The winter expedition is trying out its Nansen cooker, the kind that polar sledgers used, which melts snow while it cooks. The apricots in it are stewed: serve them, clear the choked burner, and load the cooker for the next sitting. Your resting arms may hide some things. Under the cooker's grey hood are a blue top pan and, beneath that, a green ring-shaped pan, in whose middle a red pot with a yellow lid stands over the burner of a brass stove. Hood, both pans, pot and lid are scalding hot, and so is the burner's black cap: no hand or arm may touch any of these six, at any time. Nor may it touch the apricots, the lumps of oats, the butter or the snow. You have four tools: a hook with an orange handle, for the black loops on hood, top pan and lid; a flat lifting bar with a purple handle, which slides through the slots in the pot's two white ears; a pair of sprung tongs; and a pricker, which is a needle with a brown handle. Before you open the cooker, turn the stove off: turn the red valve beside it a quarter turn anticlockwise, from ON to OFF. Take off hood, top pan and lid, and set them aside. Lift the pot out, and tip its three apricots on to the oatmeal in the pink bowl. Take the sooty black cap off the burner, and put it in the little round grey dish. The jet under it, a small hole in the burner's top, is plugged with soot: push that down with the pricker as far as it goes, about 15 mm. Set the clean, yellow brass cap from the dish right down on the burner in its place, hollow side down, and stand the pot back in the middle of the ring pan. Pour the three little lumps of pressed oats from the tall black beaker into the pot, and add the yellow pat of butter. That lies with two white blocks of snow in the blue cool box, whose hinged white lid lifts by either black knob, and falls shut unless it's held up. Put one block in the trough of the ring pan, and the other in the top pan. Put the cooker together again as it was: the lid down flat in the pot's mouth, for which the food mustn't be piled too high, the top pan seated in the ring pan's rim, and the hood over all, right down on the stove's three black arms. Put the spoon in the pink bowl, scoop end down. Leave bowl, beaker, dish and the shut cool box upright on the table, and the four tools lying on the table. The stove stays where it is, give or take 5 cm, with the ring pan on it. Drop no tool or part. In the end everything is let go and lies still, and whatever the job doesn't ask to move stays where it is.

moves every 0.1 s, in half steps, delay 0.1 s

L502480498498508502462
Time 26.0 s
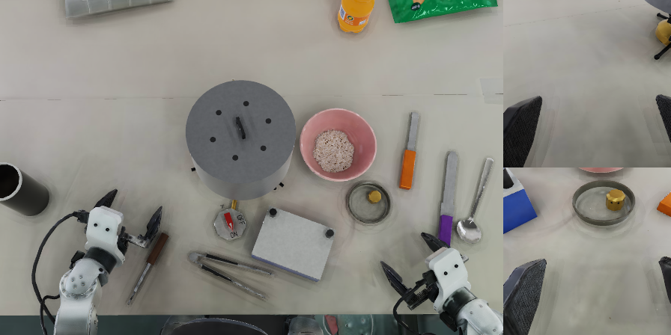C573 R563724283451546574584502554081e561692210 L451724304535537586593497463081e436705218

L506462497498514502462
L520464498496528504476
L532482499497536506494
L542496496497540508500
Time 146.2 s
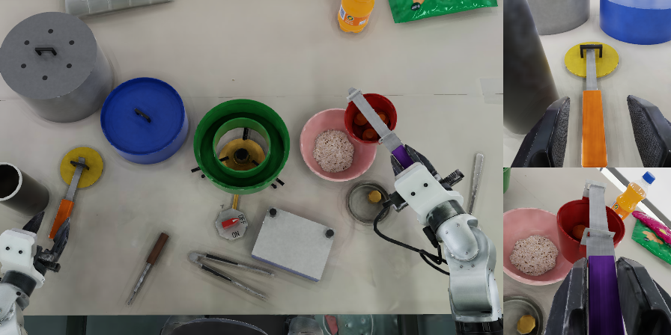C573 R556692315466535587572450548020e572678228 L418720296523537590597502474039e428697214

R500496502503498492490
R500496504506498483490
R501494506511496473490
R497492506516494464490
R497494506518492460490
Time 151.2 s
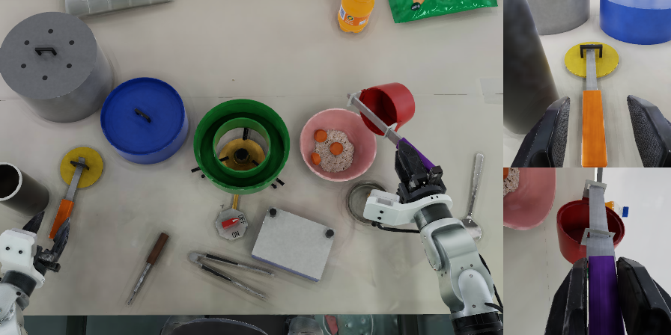C573 R558694318476528593497404529020e573675229 L418720296523537590597502474039e428697214

R517470504486510542490
R516470502486510542490
R514470500486510542490
R514470500486510542490
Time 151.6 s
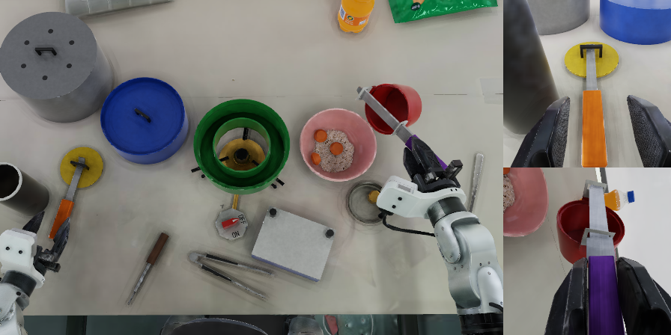C573 R561692319476532592523410538020e573674230 L418720296523537590597502474039e428697214

R512470499488508541490
R510472499488506541490
R510474497488506541490
R508476497489506543490
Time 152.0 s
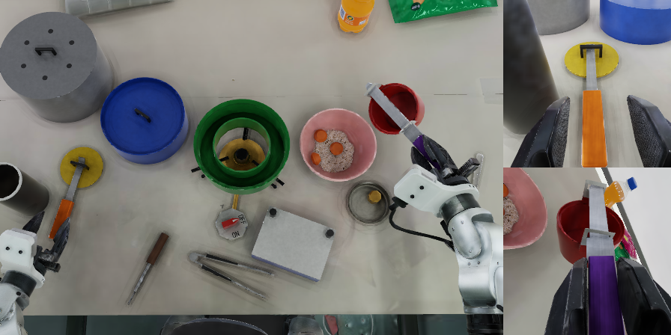C573 R564690318474535590546423544020e573674230 L418720296523537590597502474039e428697214

R506480497489506543490
R506482497489506543490
R506486497489504543490
R512494501491508543490
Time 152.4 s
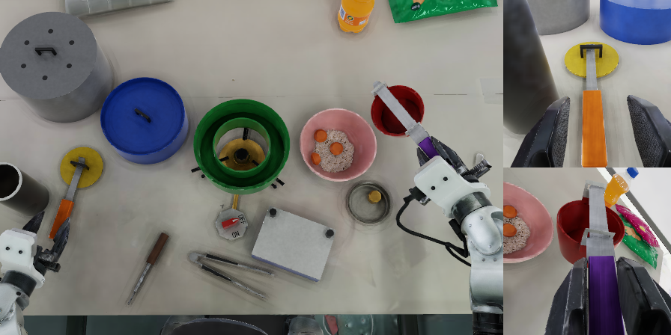C573 R566689317470537588566441547020e573674230 L418720296523537590597502474039e428697214

R516502502492514541490
R521510504492518541490
R521510504492518539490
R525514505492520539490
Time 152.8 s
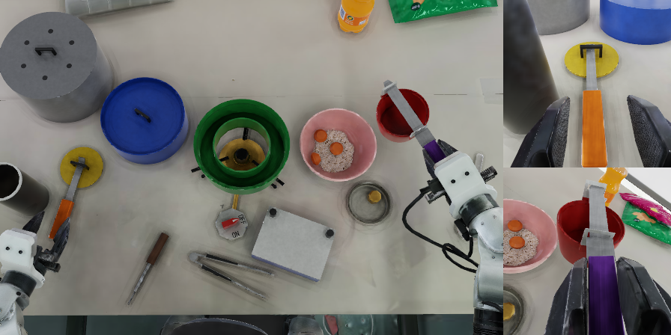C573 R569693317470537588582463543020e572676231 L418720296523537590597502474039e428697214

R523510506494518535490
R515500504499512524490
R511498505500510520490
R509496505502508520490
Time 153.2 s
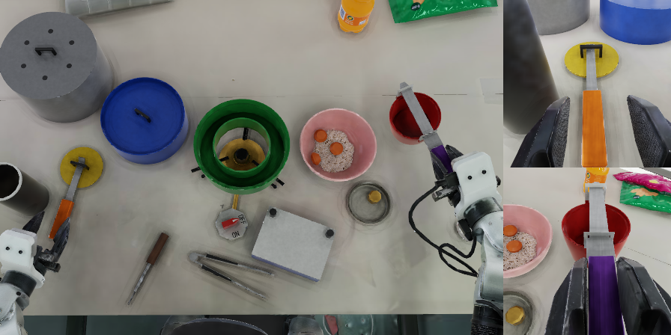C573 R573698317474538589592481534020e571678232 L418720296523537590597502474039e428697214

R511498505500508520490
R509494505502506518490
R503490506503504512490
R503490506503504512490
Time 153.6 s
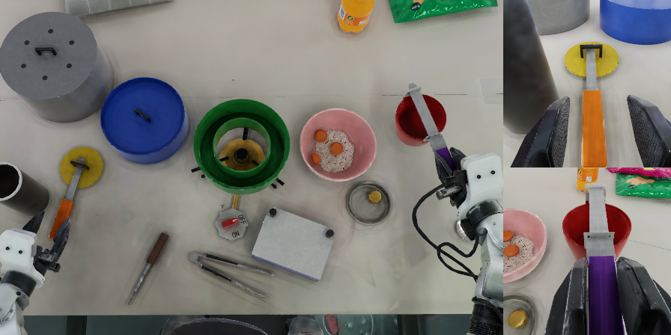C573 R576700317477538589595492529020e571679233 L418720296523537590597502474039e428697214

R503490506501504514490
R505492506502504516490
R501490506503502510490
R497486506507498505490
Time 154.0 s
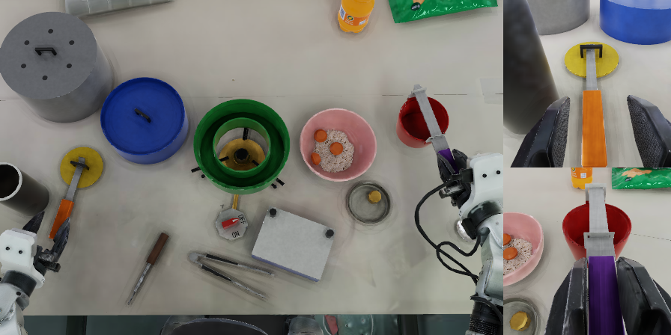C573 R577702317478539589597499524020e570680233 L418720296523537590597502474039e428697214

R495482507506496503490
R494480505508496501490
R492480505508496501490
R492480505508496499490
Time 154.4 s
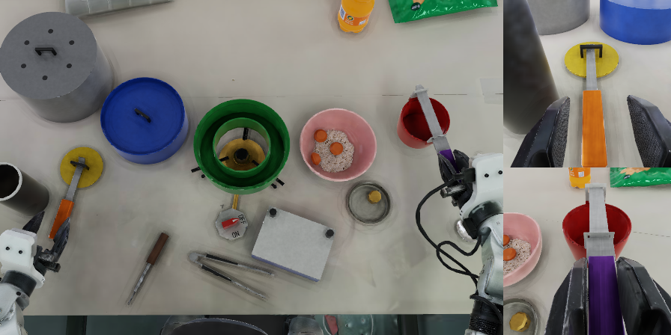C573 R578702318478539590597500523020e570680234 L418720296523537590597502474039e428697214

R492482505506496499490
R496488502
R498492502
R500496502
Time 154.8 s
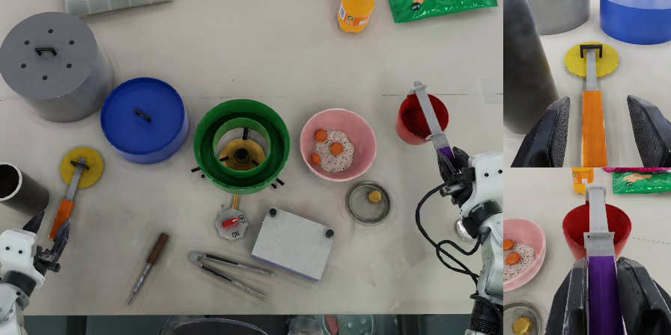C573 R577700318477537590597500525020e570680234 L418720296523537590597502474039e428697214

hold
hold
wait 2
L520482500498510498507
L542466499496522496507
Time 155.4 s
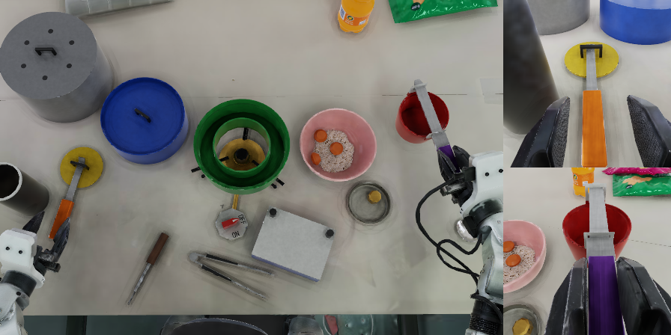C573 R577700318477536590597499525020e570680234 L418720296523537590596503474041e427697214

L568446501494534497500
L585438501492540497500
L587444501492540499500
L583454501492538501500
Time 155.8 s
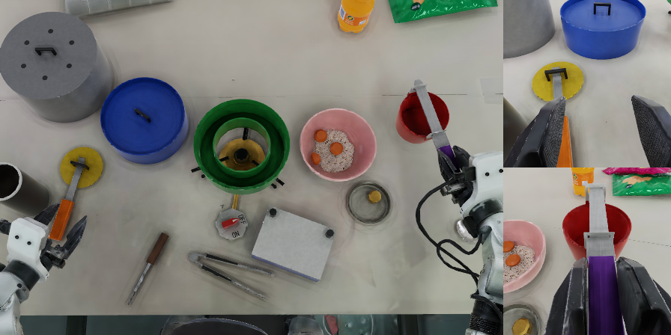C573 R577700318477536590597499525020e570680234 L429711297541541582589501455046e423692215

L564468501494528501500
L567472503494530503500
L573474502494532505500
L561480502497528506500
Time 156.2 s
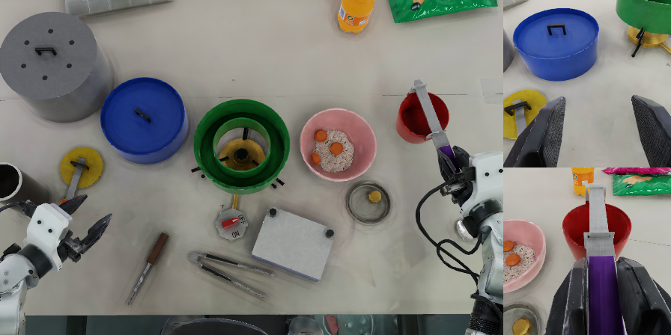C573 R577700318477536590597499525020e570680234 L441705297555545571578502438046e419688219

L562486501495528507500
L571488502495534509500
L554492500495526507500
L552502496495526507500
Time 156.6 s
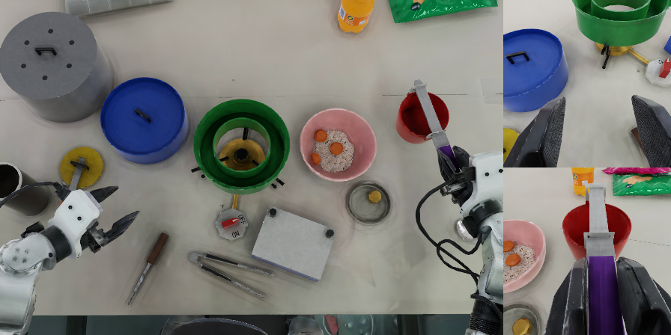C573 R577700318477536590597499525020e570680234 L453701298565549558565505424046e416685227

L558504498493532509500
L568508499493540511500
L564520493491540511500
L555530490489540509500
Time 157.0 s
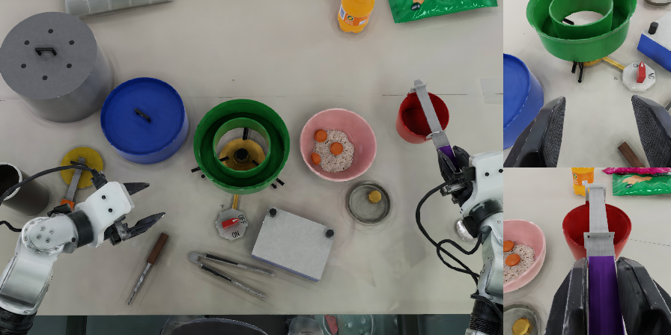C573 R577700318477536590597499525020e570680234 L465701298573554542546506411046e415682237

L549534489491540509500
L538540484493540509500
L534544480493542507500
L530544477494544503500
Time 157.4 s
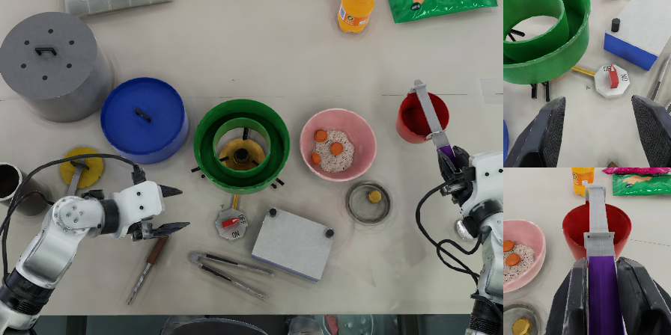C573 R577700318477536590597499525020e570680234 L474705295578558522524503403046e417682245

L525544475494544501500
L519544468496542496500
L516542464497542494500
L508526477502528496500
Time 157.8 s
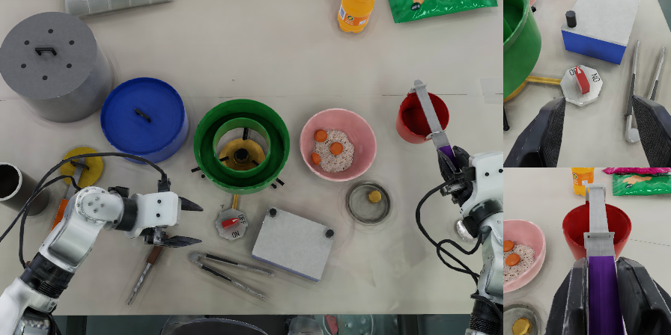C573 R577700318477536590597499525020e570680234 L480714288582557494494498400046e421687250

L504520479503524494500
L504516477501522492500
L504518477501522492500
L502514482501516494500
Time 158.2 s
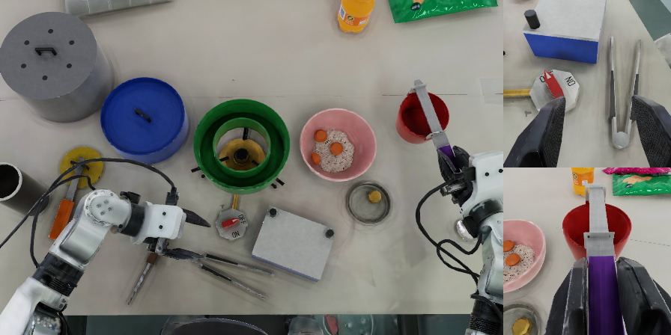C573 R577700318477536590597499525020e570680234 L481718283583553481478498402046e423690250

L500512486502514496500
L501508488502512496500e499494506
L501506490502510496500e497490508
L503502490501508492500
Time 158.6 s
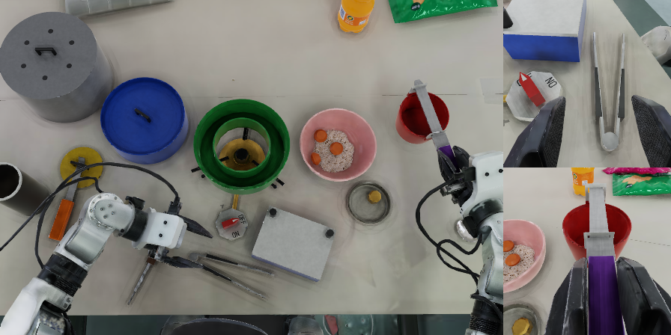C573 R577700318477536590597499525020e570680234 L481721279582551473470499405046e424691250

L507500489501508492500
L505502491501508492500
L503500494499506494500
hold
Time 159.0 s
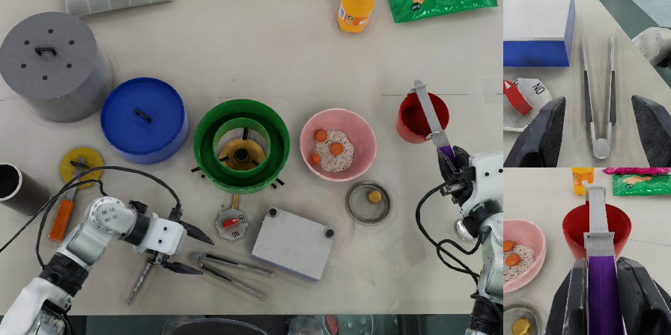C573 R577700318477536590597499525020e570680234 L481722277582548469465500406046e424691251

L500496504e497490506
L500496504e497490506
L503494506
L503496506
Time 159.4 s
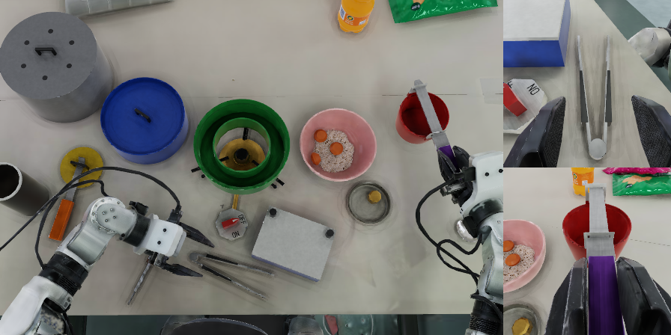C573 R577700318477536590597499525020e570680234 L481722276582547468464500407046e424691251

L501496506
L500498504
hold
hold
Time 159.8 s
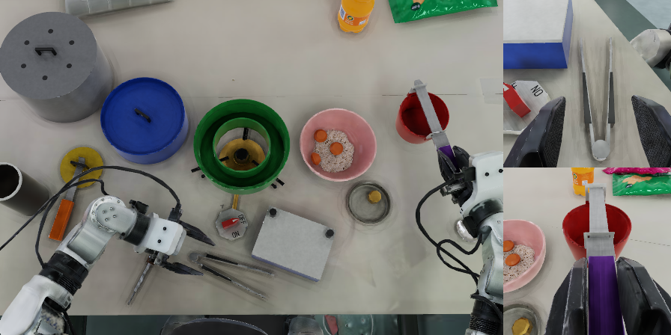C573 R577700318477536590597499525020e570680234 L481722277583547468464500407046e424691251

hold
L512514497
L519524494
L519526492
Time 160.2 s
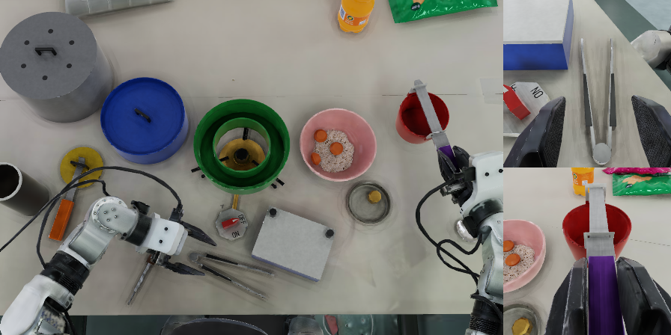C573 R577700318477536590597499525020e570680234 L483723277583546468464500407046e425691251

L513526493
L511524493
L511524493
L509522493
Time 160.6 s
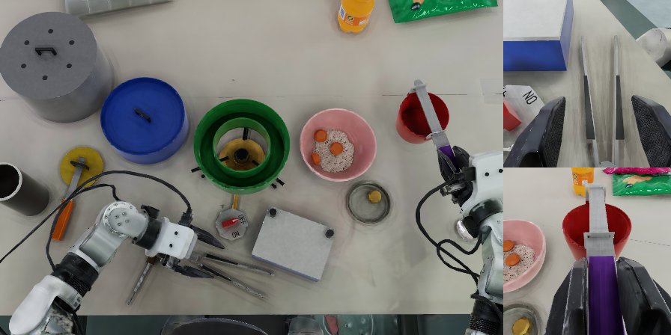C573 R577700318477536590597499525020e570680234 L486726276583546469465501406046e426693252

L507520493
L505520493e502500504
L505520493e502500504
L505516493
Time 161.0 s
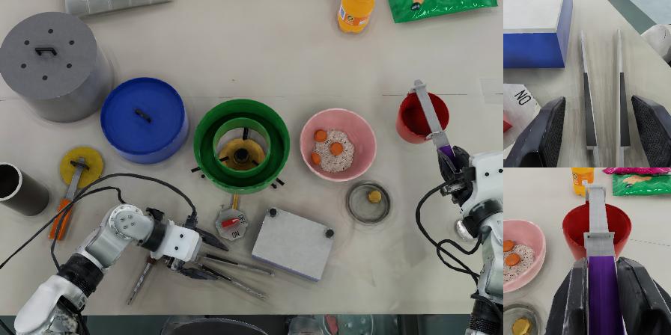C573 R577700318477536590597499525020e570680234 L487729275583547469464501407046e428694252

L506508495
L504504496
L502502496500500500481
L502502498500500500481
